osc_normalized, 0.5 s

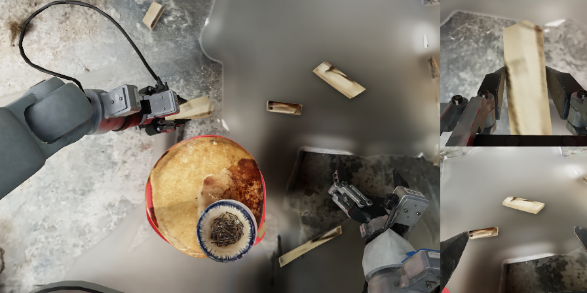R 419 -216 222, 80 12 -59, 15 -99 0, 101. L 431 105 28, 38 -60 -70, -84 -54 -1, 39. Camera 271 106 835, 14 -12 -98, 33 -93 16

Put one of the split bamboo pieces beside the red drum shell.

[0.000, 0.000, 0.000, 0.000, 0.000, 0.000, -1.00, 0.005, -0.008, -0.027, -0.004, -0.002, -0.004, -0.34]
